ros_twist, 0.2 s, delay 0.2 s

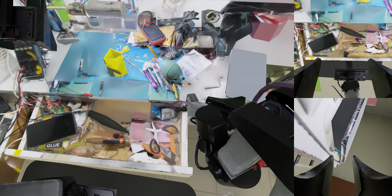R 321 -206 34, 89 -37 -28, 30 -2 95, 35. L 273 277 316, 48 1 -88, 2 -100 0, 87. Camera 52 4 566, 44 12 -89, 13 -99 -7

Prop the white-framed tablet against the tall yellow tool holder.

right_twist: {linear: {x: 0.030, y: -0.003, z: -0.003}, angular: {x: 0.01, y: -0.02, z: 0.00}}
right_gripper: {position: 0.034}
left_twist: {linear: {x: 0.000, y: 0.000, z: 0.000}, angular: {x: 0.00, y: 0.00, z: 0.00}}
left_gripper: {position: 0.087}
